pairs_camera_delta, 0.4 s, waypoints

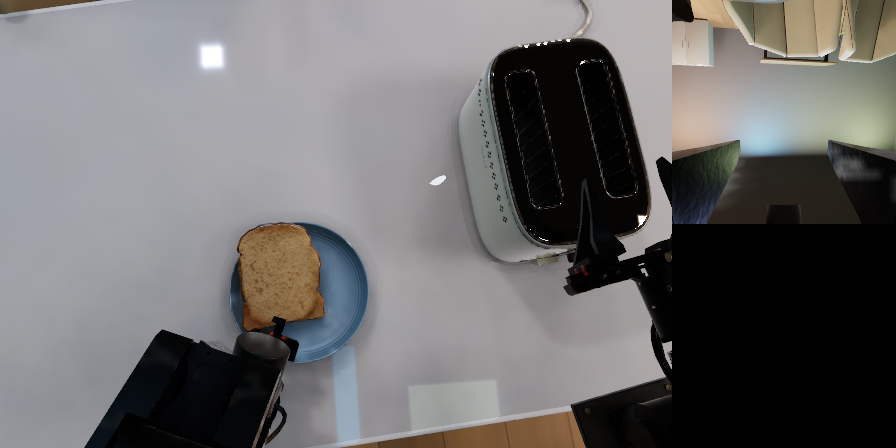R 265 -39 489, -26 -92 29, -96 27 -1, 70. L -87 198 787, 10 -11 99, -31 94 14, 45. Camera 839, 0 -17 -99

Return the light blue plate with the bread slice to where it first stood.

R: position x=+0 y=+0 z=+0 grip=+1 | L: position x=+2 y=-7 z=+3 rotation rx=+0.2 ry=+0.0 rz=+0.0 grip=-45
